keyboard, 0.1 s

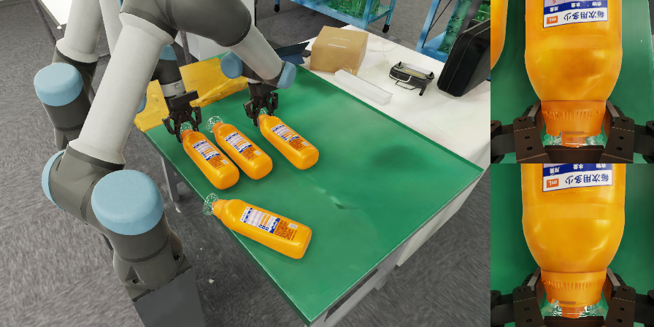R 67 764 1013, 15 97 -21, -83 1 -55, 51. L -197 762 921, 22 93 -30, -81 0 -58, 50. Camera 801, 0 70 72, 100 0 0

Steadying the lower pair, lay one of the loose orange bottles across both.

R> r5 x40 L> x39
